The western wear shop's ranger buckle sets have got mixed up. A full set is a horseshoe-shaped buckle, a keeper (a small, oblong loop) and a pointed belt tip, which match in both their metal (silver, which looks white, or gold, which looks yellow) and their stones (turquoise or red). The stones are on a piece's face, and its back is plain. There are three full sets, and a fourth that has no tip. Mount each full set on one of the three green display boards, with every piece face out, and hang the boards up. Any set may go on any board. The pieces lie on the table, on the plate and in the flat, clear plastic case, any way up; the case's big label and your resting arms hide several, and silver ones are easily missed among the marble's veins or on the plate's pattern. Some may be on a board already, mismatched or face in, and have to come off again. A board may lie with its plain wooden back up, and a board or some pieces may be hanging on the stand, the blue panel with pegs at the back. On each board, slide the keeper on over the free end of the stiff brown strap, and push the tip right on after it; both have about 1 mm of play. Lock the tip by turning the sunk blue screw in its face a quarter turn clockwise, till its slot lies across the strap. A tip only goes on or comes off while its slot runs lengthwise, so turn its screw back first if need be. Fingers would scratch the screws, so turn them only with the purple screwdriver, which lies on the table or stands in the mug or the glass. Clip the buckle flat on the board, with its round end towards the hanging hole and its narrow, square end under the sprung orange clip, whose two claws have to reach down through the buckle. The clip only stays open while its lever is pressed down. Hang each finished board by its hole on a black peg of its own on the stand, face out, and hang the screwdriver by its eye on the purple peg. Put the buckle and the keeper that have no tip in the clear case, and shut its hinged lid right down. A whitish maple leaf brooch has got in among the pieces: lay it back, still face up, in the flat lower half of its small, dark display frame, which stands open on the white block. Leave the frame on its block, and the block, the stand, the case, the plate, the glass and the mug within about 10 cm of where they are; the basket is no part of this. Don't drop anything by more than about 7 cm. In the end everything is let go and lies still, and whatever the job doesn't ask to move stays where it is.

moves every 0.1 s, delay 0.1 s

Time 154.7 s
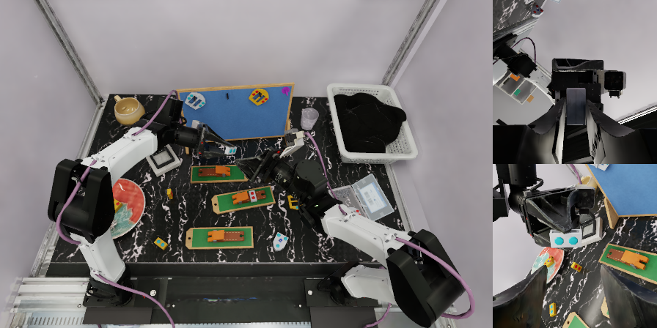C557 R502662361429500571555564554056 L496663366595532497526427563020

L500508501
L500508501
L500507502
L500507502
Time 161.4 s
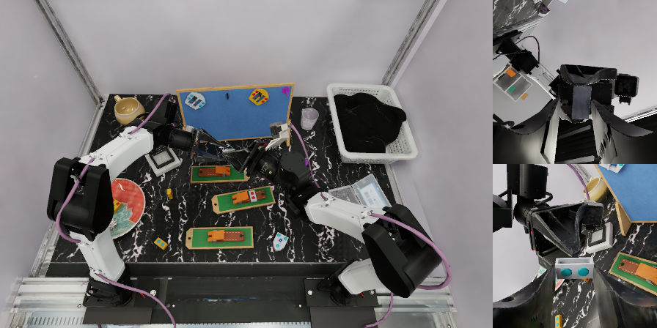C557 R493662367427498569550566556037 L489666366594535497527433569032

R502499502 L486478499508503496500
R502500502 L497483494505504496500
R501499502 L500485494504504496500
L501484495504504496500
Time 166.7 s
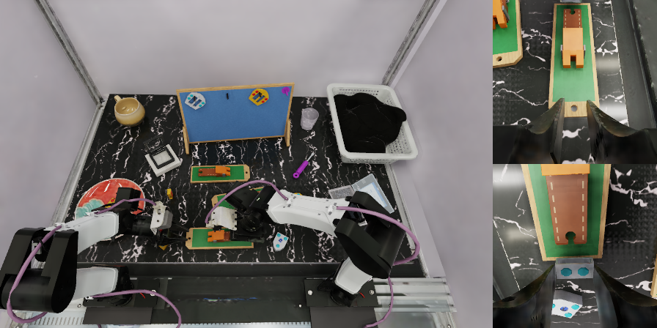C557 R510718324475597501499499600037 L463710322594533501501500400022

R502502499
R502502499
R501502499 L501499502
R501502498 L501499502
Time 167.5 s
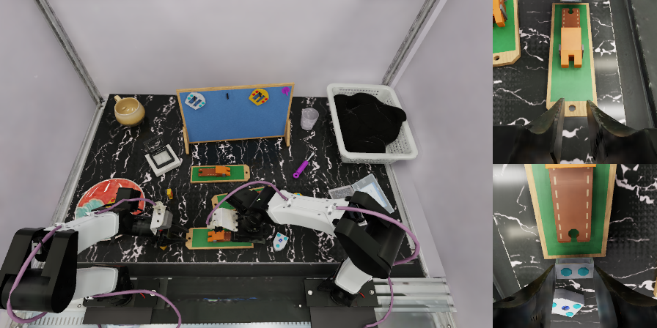C557 R511718323476597500498499600037 L463710322594533501501499400022

hold
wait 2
R498501502500500502490 L501506506505499499500
R497502503500500503490 L501512511508499498500
R494502503500499503490 L500520508506498499500
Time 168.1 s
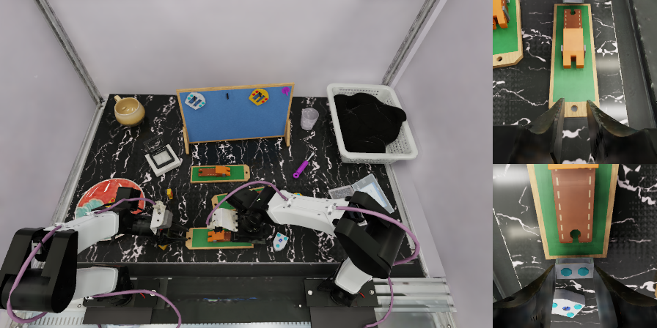C557 R510718323475597499498500600037 L463710323594533502502501400022

R491501503501499503490 L499526500
R489500504501499503490 L498523494499498500500
R487499504502499502490 L497520493497498501500
R487497504502500503490 L497513494498498501500
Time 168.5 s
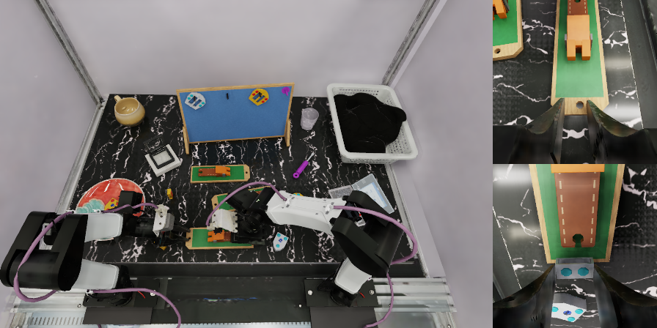C557 R510720322475597498497501600037 L463716324595532503502502400022

R486496505502500503490 L497509495
R487496505502500503490 L497509494499499503500
R487496505502500503490 L497509494498499503500
R488496505502500503490 L496509494498499503500
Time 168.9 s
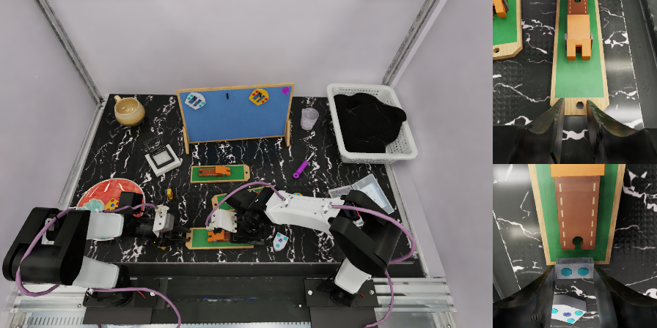C557 R510720322475597498497502600037 L463717324595531503503502400022

R488496505502500503490 L496509494498499503500
R488496505502500503490 L497509494498499503500
R489496504502500503490 L497509494498499503500
R492496504502501502490 L497509495498499503500
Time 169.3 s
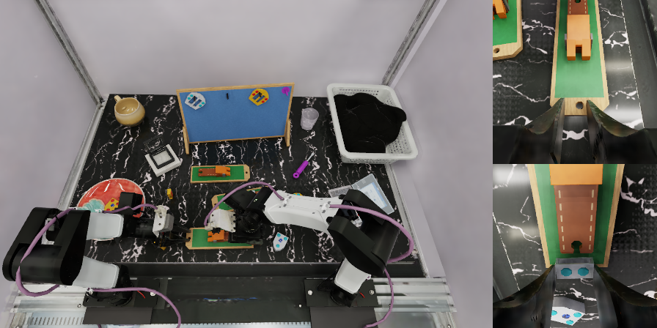C557 R508720323474597498496501600037 L463717324595530503503503400022

R496496503 L497509496498499504500
R498497502 L497509496497499504500
R500498501 L497509496497499504500
R502499500 L497509496497499504500
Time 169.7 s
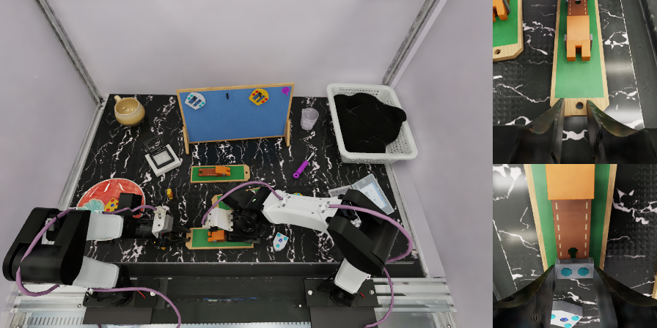C557 R506719324472596499497500600037 L463716324596529504503503400022

R502499500 L497509495497499504500
R502499500 L497509495497499505500
R502499500 L497509495497499505500
R502499500 L497509496497499505500
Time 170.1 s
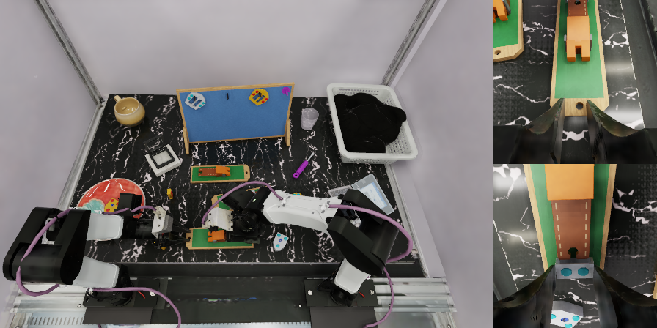C557 R506719324472596499497500600037 L463716324596529504503504400022

R502499501 L497509496497499505500
R502499500 L497509496497499505500
L497509496497499505500
L497509496496499505500
L497509496496499505500
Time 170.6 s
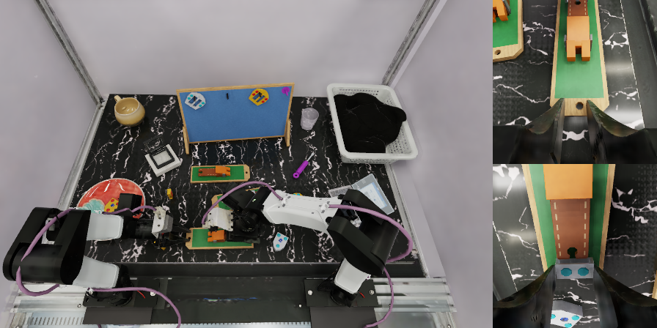C557 R506719324473596500498500600037 L463716324596529504503504400022

R501499499 L497509496496499505500
L497509496497499505500
R499498499 L497509496497499505500
R497498499 L497509496497499505500
R495498499 L497509496497499505500
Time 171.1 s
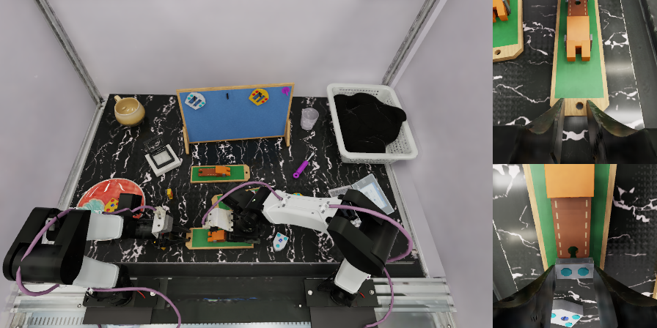C557 R507719323473596499497500600037 L463716324596529504503504400022

R494498500 L496509496497499505500
R493499501 L496509496497499505500
R493500501 L497509496497499505500
R492501501 L497509496497499505500
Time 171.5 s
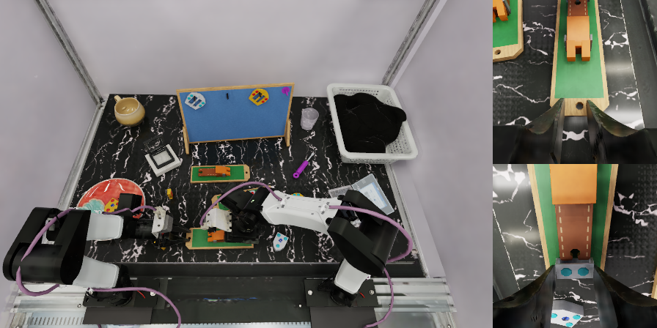C557 R505718323473596500497499600037 L463716324596529504503504400022

R489501501 L497509496497499505500
R488502501 L497509496497499505500
R485503501 L497509496497499505500
R482503501 L497509496497499505500
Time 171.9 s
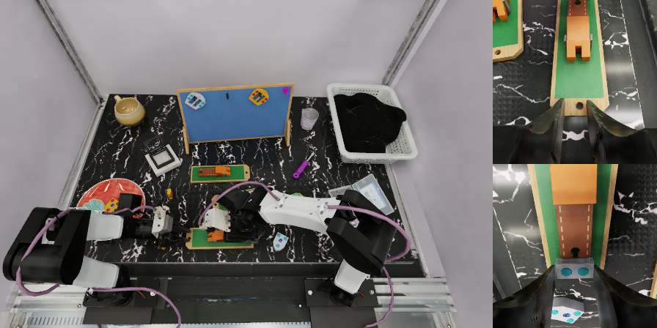C557 R505718323475597500497499600037 L463716324596529504503504400022

R481503501499500503490 L497509496497499505500
R478503501499499504490 L497509496496499505500
R475503502499499506490 L496509496496499505500
R473503502500499507490 L496509496496499505500
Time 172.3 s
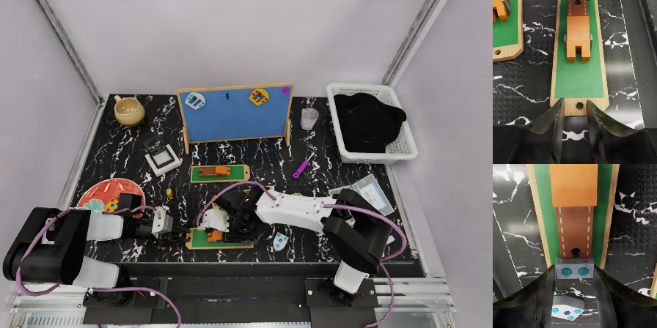C557 R505718323479598500498499600037 L463716324596529504503504400022

R471502502500499508490 L497509496497499505500
R468502502500499508490 L497509496497499505500
R467500503500499509490 L497509496497499505500
R470501502500499508490 L496509496497499505500
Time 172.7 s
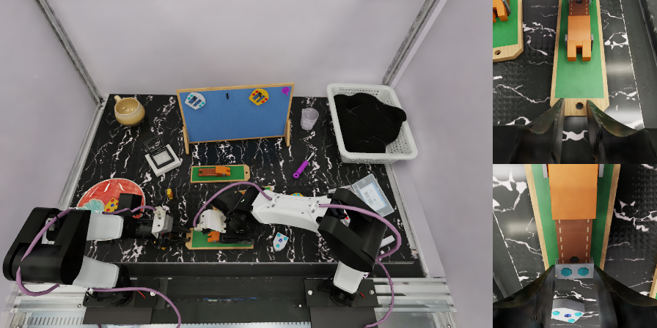C557 R502718323478598500497499600037 L463716324596529504503504400022

R477503502499500506490 L496509496497499505500
R480504501499500504490 L496509496497499505500
R480504501499500504490 L496509496497499505500
R480503501499500504490 L496509496497499505500
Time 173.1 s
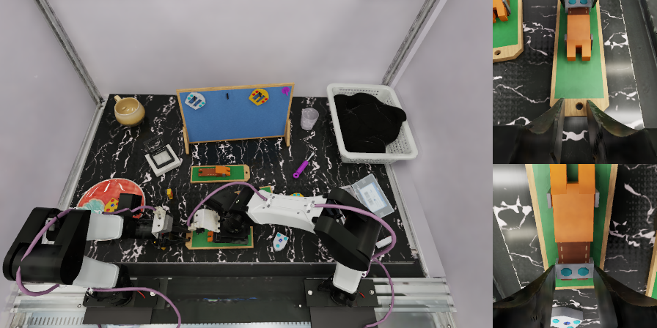C557 R498718323476597501497498600037 L463716324596529504503504400022

R481503501499500504490 L496509496497499505500
R482503502499500503490 L496509497497499505500
R483504501499500503490 L497508496497499505500
R486503501499500503490 L497508496497499505500
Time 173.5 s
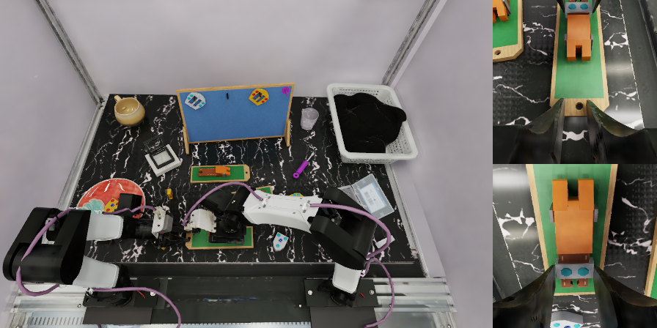C557 R495718323475597501497498600037 L463716324596529504503504400022

R489503501499500503490 L497508496497499505500
R491503501499500503490 L497508496497499505500
R491503501499500503490 L497508496497499505500
R491503501499500503490 L497508496497499505500
R491503501499500503490 L497508496497499505500
R491503501499499503490 L497508496497499505500
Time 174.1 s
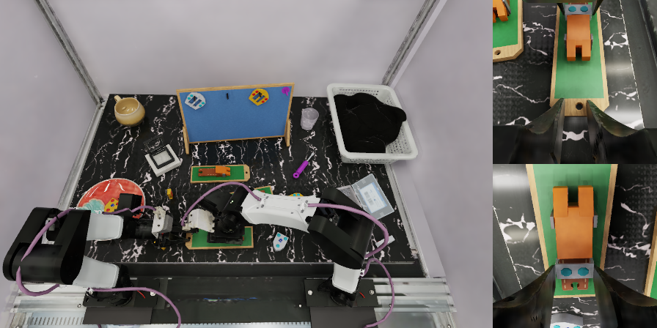C557 R494718323475597501497498600037 L463716324596529504503504400022

R492502501 L497508496497499505500
R494501501 L497508496497499505500
R497500501 L497508497497499504500
L497508497497499504500
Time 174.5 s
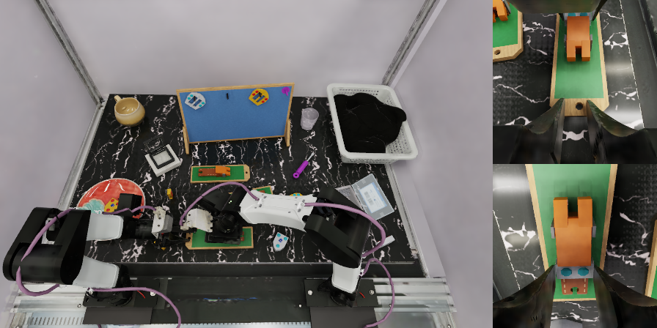C557 R492719323473596500497499600037 L463716324596529504503504400022

L497508497497499504500
L497508497497499504500
L497508497497499504500
R500500501500500500518 L497508497497499504500
R500500501500500500518 L497508496497499504500
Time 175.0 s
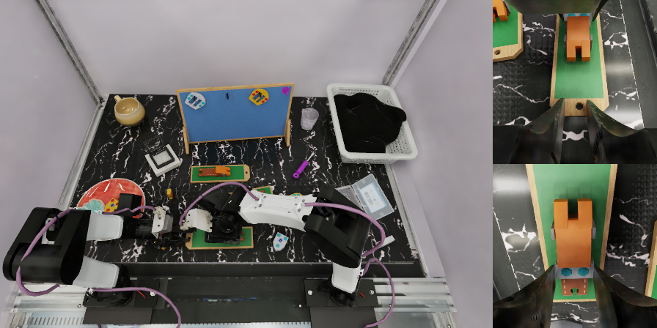C557 R492719323472596500497499600038 L463716324596529504503504400022

R501500500500500500515 L497508497497499504500
R504502499 L497508497497499504500
R506503498 L497508496497499504500
R506503498 L497508497497499504500
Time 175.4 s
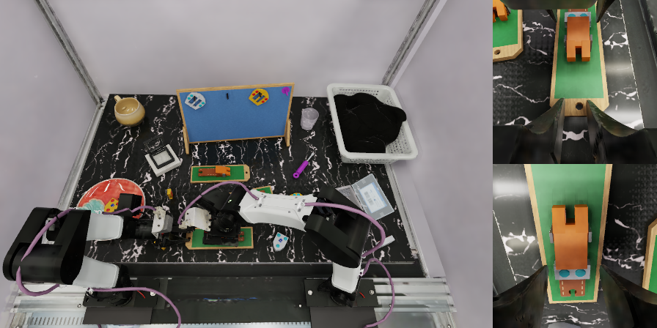C557 R490718324471596500497499600054 L463716324596529504503504400022

R506503498 L497508497497499504500
R505503497 L497508497497499504500
R505503497 L497508497497499504500
R505503498 L497508497497499504500
R506502498 L497508497497499504500
R506502498 L497508497497499504500
R505502498 L497508497497499504500
R502501499 L497508496497499504500
L497508497497499504500
L497508497497499504500
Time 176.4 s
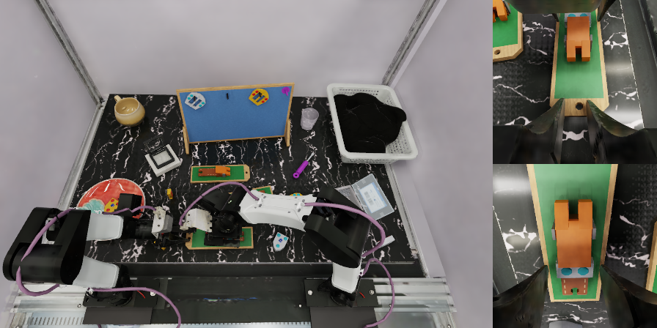C557 R492719323472596499496500600054 L463716324596529504503504400022

L497508497497499504500
L498504495496500503500
L499500493495500501500
L498491493494499502500
L497482493493498503500
R501500500 L488482506492492511500
R503500499500500499500 L480481521491486516500
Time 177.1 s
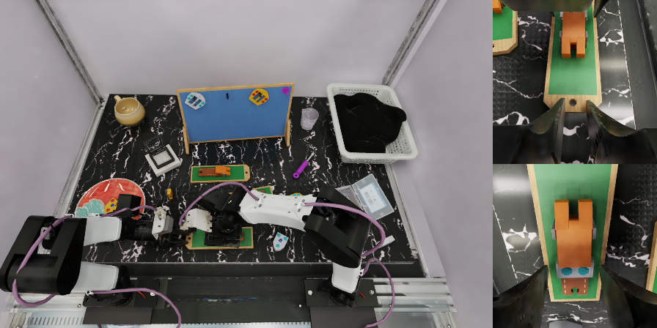C557 R492719323472596499496500600054 L462716321594534504505500400021

R506493498499501497500 L467484537487475522500
R510486498499501496500 L457486543483467525500
R506470507504503497500 L449484541481459525500
R499454517509505499500 L445480539481454523500
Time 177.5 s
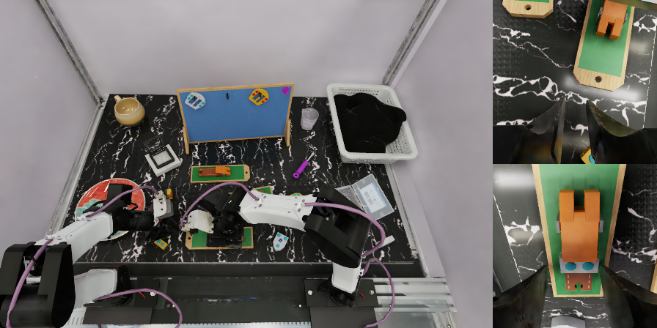C557 R495719321476597497497502600054 L452714330581556519528493404021

R474449541523517504500 L442473534483450520500
R455450559534529508500 L440468530486447518500
R443462565538540512486 L439462524490445515500
R436475562538545516486 L439457520493443513500
